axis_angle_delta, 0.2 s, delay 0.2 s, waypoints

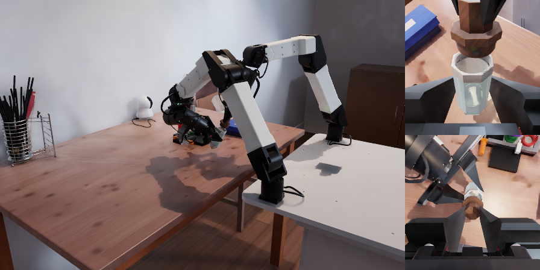R 282 83 149, 40 6 -91, 14 -99 -1, 21. L 317 84 73, -36 -73 -58, -74 60 -29, 37. Camera -343 1109 502, 55 -77 -33, -81 -58 1

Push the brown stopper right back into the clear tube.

right position: 0.2 0.0 -0.1; rotation: -0.61 -0.62 -0.49 0.6; gripper: 0.0
left position: 0.0 0.1 0.0; rotation: 0.08 0.56 0.83 0.4; gripper: 0.0
